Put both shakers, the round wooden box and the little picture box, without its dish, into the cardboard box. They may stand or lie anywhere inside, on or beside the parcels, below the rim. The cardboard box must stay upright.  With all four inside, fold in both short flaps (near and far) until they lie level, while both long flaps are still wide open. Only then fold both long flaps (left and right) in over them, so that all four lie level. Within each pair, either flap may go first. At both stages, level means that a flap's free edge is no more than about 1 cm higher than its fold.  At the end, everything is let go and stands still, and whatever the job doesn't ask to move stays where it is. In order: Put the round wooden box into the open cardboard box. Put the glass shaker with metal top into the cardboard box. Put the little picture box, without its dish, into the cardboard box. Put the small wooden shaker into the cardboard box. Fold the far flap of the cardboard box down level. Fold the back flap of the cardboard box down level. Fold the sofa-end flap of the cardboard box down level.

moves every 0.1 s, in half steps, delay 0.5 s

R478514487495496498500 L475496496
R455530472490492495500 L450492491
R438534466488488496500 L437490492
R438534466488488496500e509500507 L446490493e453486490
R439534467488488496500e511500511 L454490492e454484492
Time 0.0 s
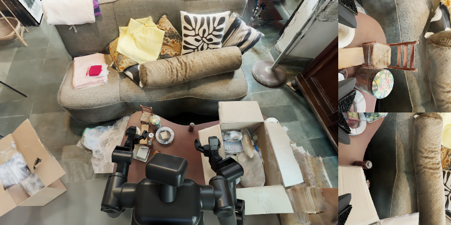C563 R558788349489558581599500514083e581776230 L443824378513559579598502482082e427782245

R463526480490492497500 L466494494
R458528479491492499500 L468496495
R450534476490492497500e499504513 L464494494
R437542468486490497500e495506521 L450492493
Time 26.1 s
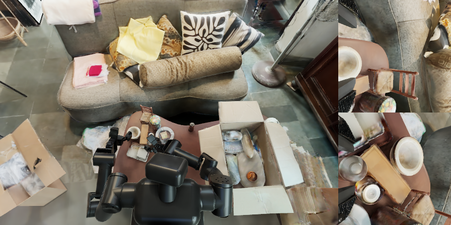C563 R458855358453574547571501570060e557773292 L416819373513559579598502482082e410776241

R503500501500500500485
R503476501
R500454500
R495418504
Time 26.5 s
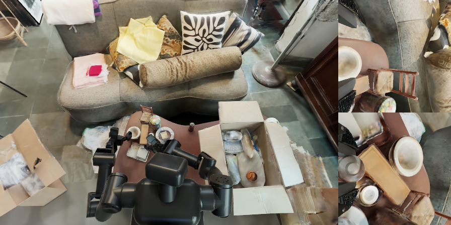C563 R458856359453574548571500570042e556772293 L416819373513559579598502482082e410776241

R491396505
R492386507
R492384507
R494426507
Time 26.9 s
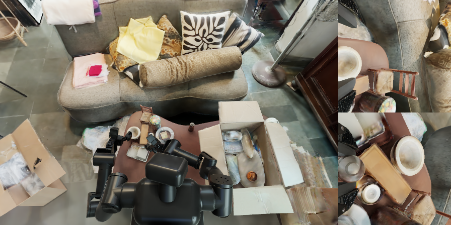C563 R459853358454575547571500570042e557772294 L416819373513559579598502482082e410776241

R496468506
hold
hold
hold
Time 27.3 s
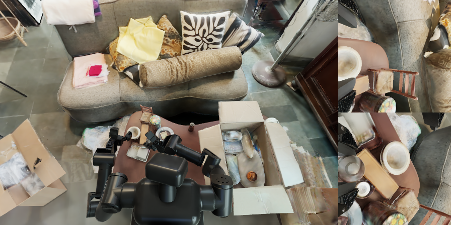C563 R458834358454575547571500570042e561770296 L416819373513559579598502482082e410776241

hold
hold
hold
hold
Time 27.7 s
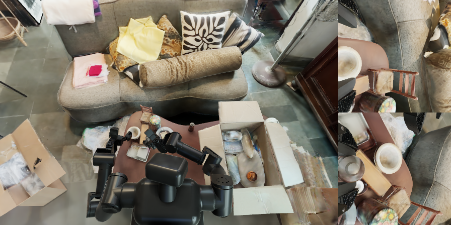C563 R458830359453574548571500570042e563769297 L416819373513559579598502482082e410776241

R526486496500504500490
R554474495500508500490
R540480498
R535478496500504500490
R550470490500506500490
R568466494500508500490
R541476495
R539474496501506502490
R552470491500508500490
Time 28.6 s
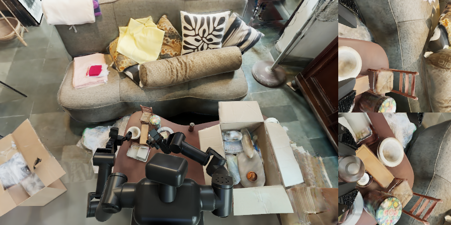C563 R466825357455575549574500567042e569770295 L416819373513559579598502482082e410776241

R567468492500508500490
R541476495
R544476496500506500490
R552470491500508500490
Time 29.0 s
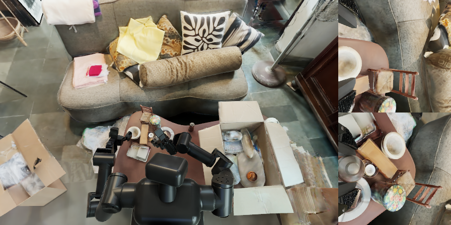C563 R477820357458575551577500564042e577769292 L416819373513559579598502482082e410776241

R567466496502510499490
R544476496
R543476495500506500490
R554472490498506501490
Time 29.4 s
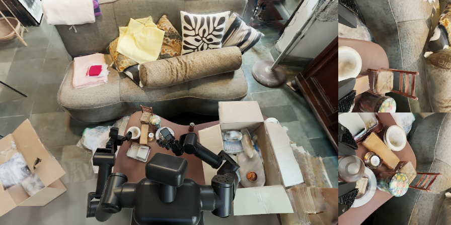C563 R487815355460575552580501560042e585768288 L416819373513559579598502482082e410776241

R566468494500508500490
R546476498502506499490
R543476495500506500490
R552472491499508503490
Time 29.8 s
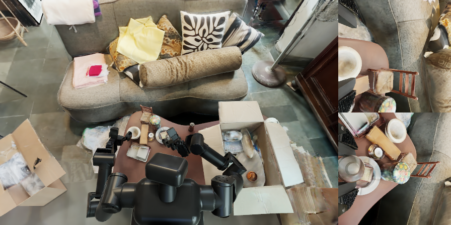C563 R498809354463575555583500556042e592766285 L416819373513559579598502482082e410776241

R567466496502510499490
R544476496502506499490e526488478
R543476495500506500490e526488473
R555474488498508501490
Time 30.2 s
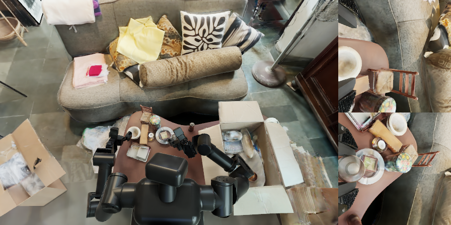C563 R509804352466576555585500552042e600763281 L416819373513559579598502482082e410776241

R571468490502510499490
R545476494503506501490
R543478488500506500490
R553474482498508501490
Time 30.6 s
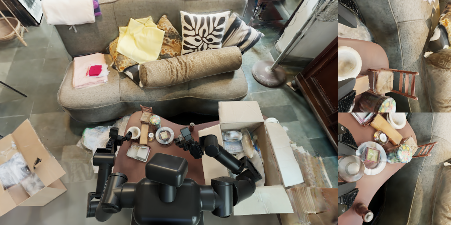C563 R519799350468576557588501548042e608758276 L416819373513559579598502482082e410776241

R569470485502510499490
R543480490
R542480486500504500490
R552476480498506501490
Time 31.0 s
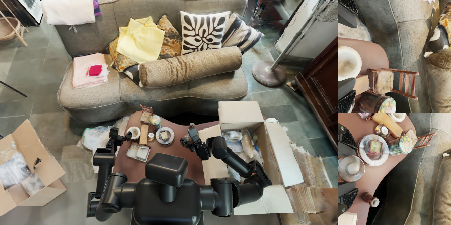C563 R530794348471576558590501544042e616751270 L416819373513559579598502482082e410776241

R570470480499508498490
R543482484e520446456
R543482484500506500490e503500445
R554478478501508502490
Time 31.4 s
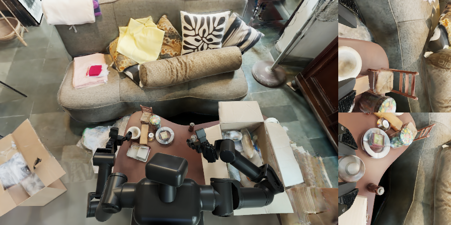C563 R540789345474576560592501540042e624739263 L416819373513559579598502482082e410776241

R571472478502510499490
R550480485500508500490
R549478488502506499490
R557476481500506500490
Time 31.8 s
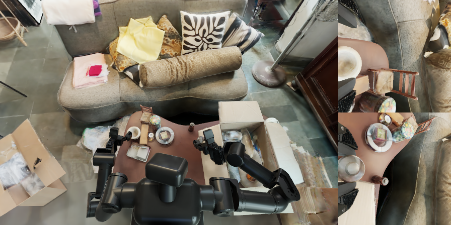C563 R551785341476576560593501536042e629729253 L416819373513559579598502482082e410776241

R568472477500510500490
R551480487501508497490
R551484489501508497490
R559482482500508500490
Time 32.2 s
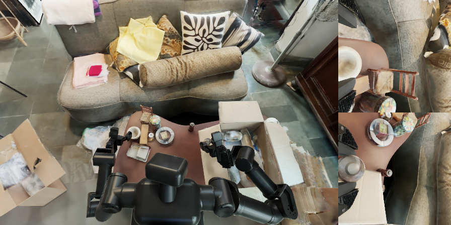C563 R561781337479576561595500532042e625736241 L416819373513559579598502482082e410776241

R574478481500510500490
R552482491500508500490
R553486493501502502490e493496475
R562490488501494502490e484514480
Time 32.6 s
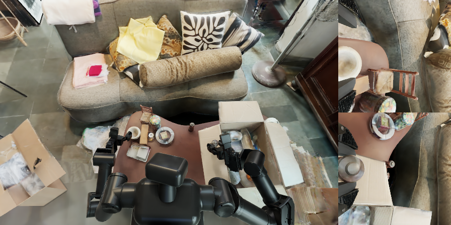C563 R572776333482577562596500528042e622740233 L416819373513559579598502482082e410776241

R582488486502494499490
R554486495
R551490498503494501490e492490467
R561500496502486499490e494448432
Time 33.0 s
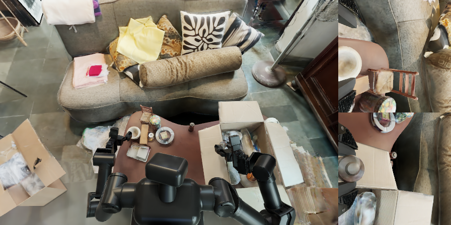C563 R582773330483576562597501526042e619743228 L416819373513559579598502482082e410776241

R575504489502482499490e496422416
R552508485497484499490e498434439
R546534481496488500490
R545546489501484502490
